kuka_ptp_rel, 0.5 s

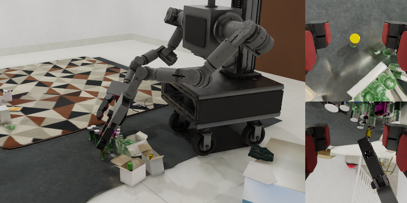R joints 108 -63 49 78 77 -26 -62, 546 -186 144, 55 66 -50, -81 57 -13, 106. L joints -124 -111 148 -48 -2 59 -44, 634 17 112, 45 -22 -87, -37 -93 5, 106. Camera 941 1679 947, -32 -88 -34, -94 34 0

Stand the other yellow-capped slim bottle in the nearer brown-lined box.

L: PTP_REL {A1 0.06, A2 -0.98, A3 -0.61, A4 1.28, A5 1.14, A6 -0.06, A7 -3.04}
L: GRIP(105.9)
